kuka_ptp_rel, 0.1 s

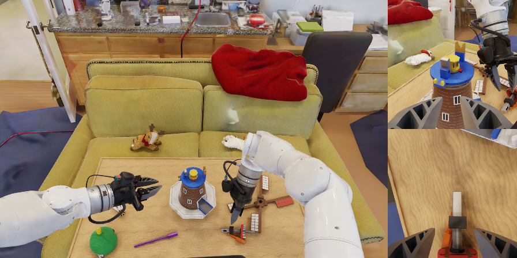R joints 1 -72 -55 -43 70 24 80, 431 -174 93, -40 26 -88, 83 -31 -47, 43. L joints -30 -29 69 -104 -86 -26 -24, 470 106 260, 44 -83 -34, -88 -47 0, 17. Camera -36 18 979, 73 -5 -68, -5 -100 2

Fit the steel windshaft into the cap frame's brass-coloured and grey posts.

R: PTP_REL {A1 -1.42, A2 -3.30, A3 -1.06, A4 2.40, A5 -1.29, A6 0.86, A7 1.27}
R: GRIP(43.4)
L: GRIP(16.9)
